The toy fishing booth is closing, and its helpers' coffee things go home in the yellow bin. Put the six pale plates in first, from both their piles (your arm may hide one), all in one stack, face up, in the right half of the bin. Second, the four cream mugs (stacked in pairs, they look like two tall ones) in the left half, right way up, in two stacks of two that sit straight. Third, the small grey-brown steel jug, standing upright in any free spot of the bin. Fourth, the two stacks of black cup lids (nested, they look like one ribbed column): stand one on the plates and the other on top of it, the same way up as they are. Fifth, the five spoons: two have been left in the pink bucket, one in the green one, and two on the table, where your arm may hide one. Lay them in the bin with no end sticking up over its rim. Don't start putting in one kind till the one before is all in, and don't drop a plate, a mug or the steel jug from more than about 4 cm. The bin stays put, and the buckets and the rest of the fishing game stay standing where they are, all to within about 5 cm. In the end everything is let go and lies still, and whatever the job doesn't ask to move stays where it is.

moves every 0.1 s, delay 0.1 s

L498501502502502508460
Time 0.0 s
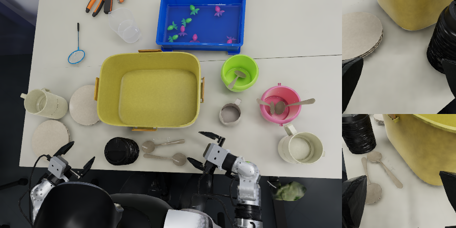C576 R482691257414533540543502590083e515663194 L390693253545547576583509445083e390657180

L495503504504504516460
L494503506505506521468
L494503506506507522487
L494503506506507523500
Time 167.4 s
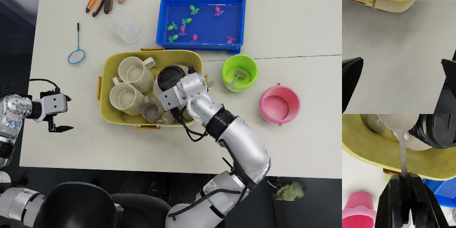C576 R484673293497598517460483590009e515626249 L389672280534594505519498402083e371622232

R482518498501492497492
R483525499502490497492
R482526498502490497492
R488525497502491497492
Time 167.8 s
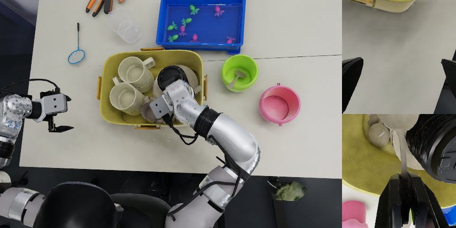C576 R477681292499599517450485586009e511629253 L389672280534594505519498402083e371622232

R491525498502492498492
R494524498501495499492
R494520499501497500492
R496516501
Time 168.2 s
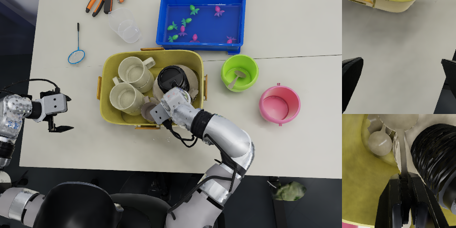C576 R475690291500598517444486582009e509633254 L389672280534594505519498402083e371622232

R496515501
R496512500
R495510499
R495506499
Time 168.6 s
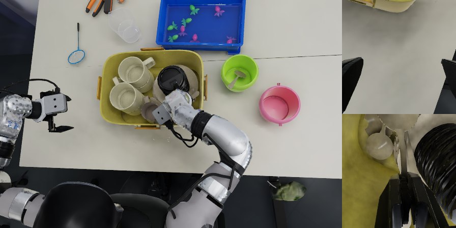C576 R476695291501598518445485582009e509636254 L389672280534594505519498402083e371622232

R495503500
R495501499
R495501499
R495500499500497500518
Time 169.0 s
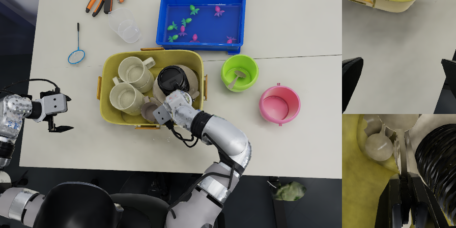C576 R476696291501598518445485582009e508637254 L389672280534594505519498402083e371622232

R495500499500498500518
R496500498499498500513
R497500499
hold
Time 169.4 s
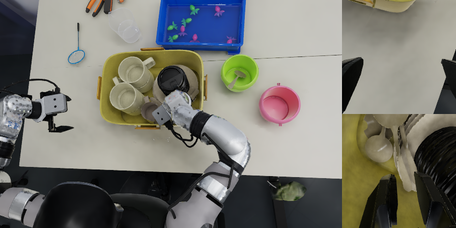C576 R475696291501598518444485582025e508637254 L389672280534594505519498402083e371622232

hold
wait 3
R500493500
R500488500
R499483499
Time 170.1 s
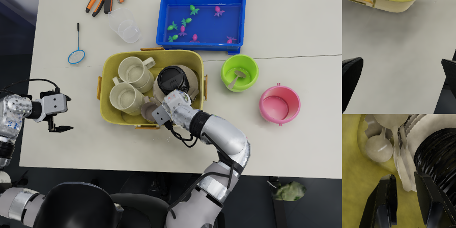C576 R475695291501598518443486581026e508636254 L389672280534594505519498402083e371622232

R499481498
R499480498
R499480498
R499487498
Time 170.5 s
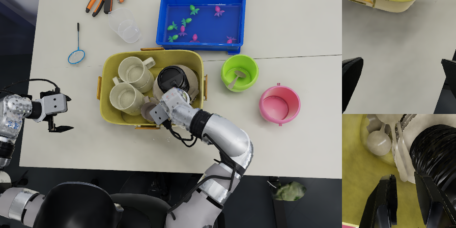C576 R475689291501598518443486581026e509633254 L389672280534594505519498402083e371622232

R499494499
hold
hold
hold
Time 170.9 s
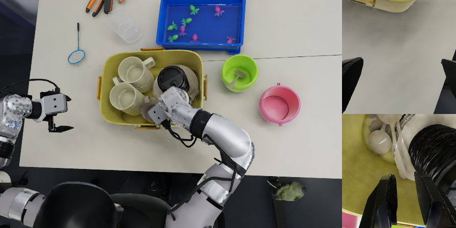C576 R475686290501598518443486581026e509631254 L389672280534594505519498402083e371622232

R499485500500501501506
R499471500500502500506
R510467504503505507500
R522472508505508514500
R530479510506509518500
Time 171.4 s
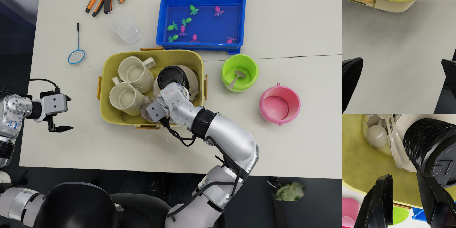C576 R478677292498598521448481583031e512628252 L389672280534594505519498402083e371622232

R527484510506507520500
R528488511507507521500
R529490511508507521500
R529495509509507521500
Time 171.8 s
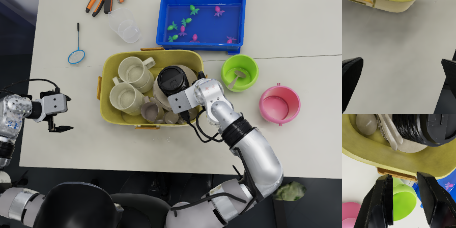C576 R490672295479593529464465587031e522627242 L389672280534594505519498402083e371622232

R529497508510508520500
R529503506511509520500
R530505506512510519500
R529510504512510518500
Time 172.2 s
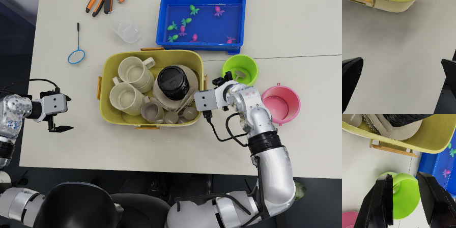C576 R501674297463583542484450585031e527628234 L389672280534594505519498402083e371622232

R526511503512509515500
R521509501510508512500
R517509500507507509500
R514510499505506507500
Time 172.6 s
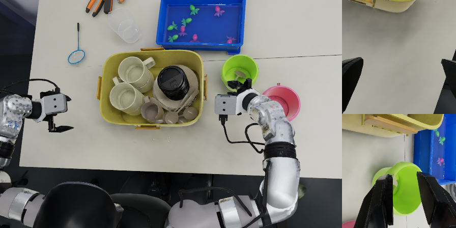C576 R509679298455570556502439579031e528631230 L389672280534594505519498402083e371622232

R512510498504505506500
R511509497503504504500
R510508497502504504500
R509508497502504503500
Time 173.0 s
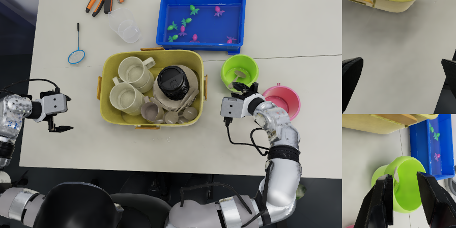C576 R512682298454564561509435575031e528634229 L389672280534594505519498402083e371622232

R509508497502504503500
R509508496502503503500
R509508496501503503500
R507505497500503502500
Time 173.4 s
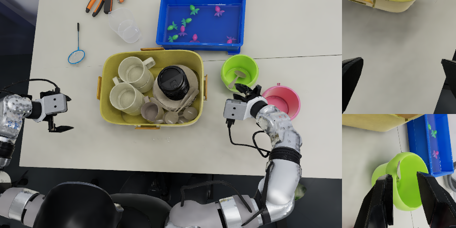C576 R514684298453560564514433573031e528636229 L389672280534594505519498402083e371622232

R505502498
R504502497
R505503497
R505503497
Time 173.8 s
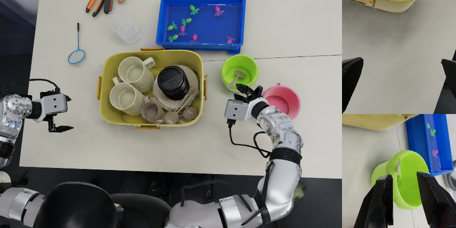C576 R515684298453559565515433572031e528637229 L389672280534594505519498402083e371622232

R503502498
R502501498
R502501499
hold
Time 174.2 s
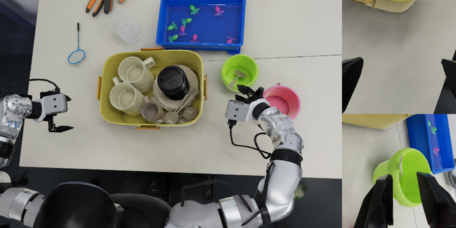C576 R515685297454560565517433573031e528637229 L389672280534594505519498402083e371622232

hold
hold
hold
R494507506501501502500
R490513512503503505500
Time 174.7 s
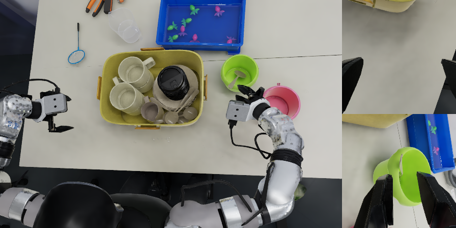C576 R515685297454559566517433572031e528638229 L389672280534594505519498402083e371622232

R489515516502502504500
R493513516
R495509514
R496507511
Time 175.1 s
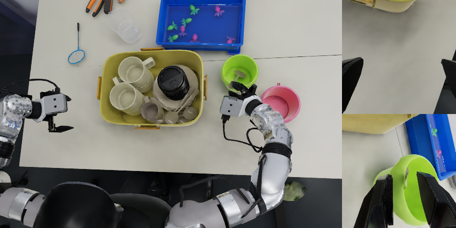C576 R511690302452556567522433571031e525643233 L389672280534594505519498402083e371622232

R498503506
R499500503
R500499501501500499468
R500499502501500499468
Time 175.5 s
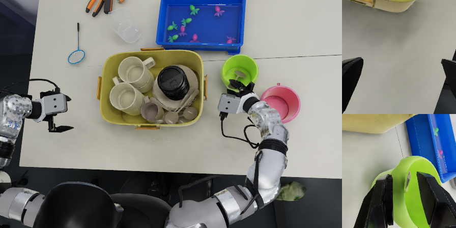C576 R510692304453556568522433571024e524645235 L389672280534594505519498402083e371622232

R500498502501500499483
hold
hold
hold
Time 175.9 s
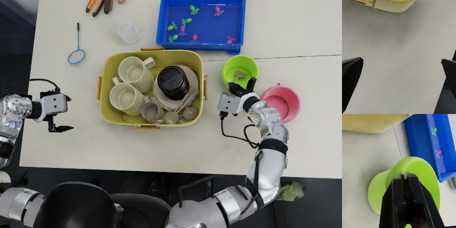C576 R510691304453556568522432570004e524645235 L389672280534594505519498402083e371622232

hold
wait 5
R500495499
R499490498
R496482497
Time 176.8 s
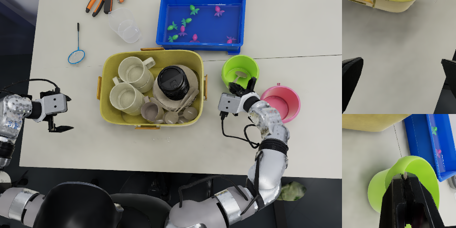C576 R511691304454557568521432571004e524644234 L389672280534594505519498402083e371622232

R493476497
R492473497
R491471498
R492480500
